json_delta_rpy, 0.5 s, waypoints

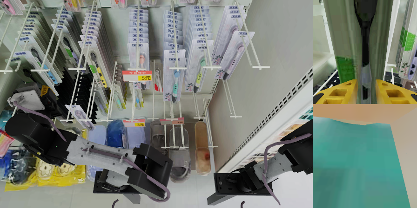R 270 -508 789, 83 -1 -56, -3 -100 -2, 94. L 210 448 818, 97 26 -1, 26 -97 1, 18. Camera -151 80 1371, 49 2 -87, 1 -100 -2

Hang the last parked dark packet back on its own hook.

{"right": {"position": {"x": 0.0, "y": 0.1, "z": 0.1}, "rotation": {"roll": 0.0, "pitch": -0.1, "yaw": 0.0}}, "left": {"position": {"x": -89.1, "y": -51.4, "z": -0.8}, "rotation": {"roll": 1.4, "pitch": -1.3, "yaw": 15.5}, "grip": 0.00}}
